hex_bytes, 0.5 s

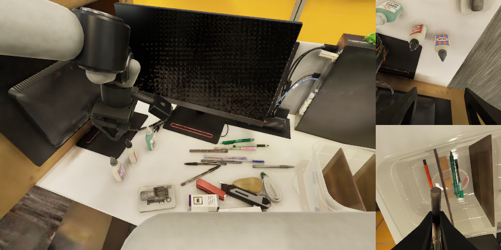R 488 329 181, -2 100 -6, -88 1 47, 8. L -164 319 299, -26 97 1, -3 0 -100, 55. Base. Camera 538, 0 72 69, 100 0 0

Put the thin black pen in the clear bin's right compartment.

7DF665ADC84D8AE5FCF6B80080080080080080061C800800800
